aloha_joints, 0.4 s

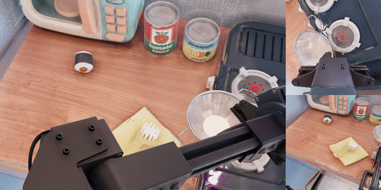R joints -46 20 2 23 75 -21, 280 -206 107, 21 31 -93, -50 -78 -38, 6. Camera 6 -129 594, 53 14 -84, 26 -97 0
[-0.805, 0.350, 0.026, 0.394, 1.315, -0.367, 0.13]

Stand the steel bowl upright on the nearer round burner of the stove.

[-0.872, 0.482, -0.139, 0.360, 1.384, -0.393, 0.00]
